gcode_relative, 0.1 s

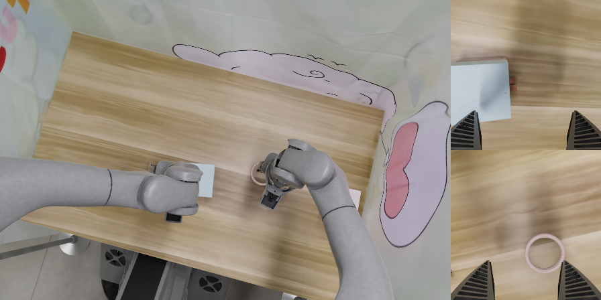R 494 -291 82, 0 -1 -100, 23 97 -1, 89. L 439 -20 120, 15 22 -96, -15 97 19, 115. Camera 388 -177 1198, 13 4 -99, 25 -97 0

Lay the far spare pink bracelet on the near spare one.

M2
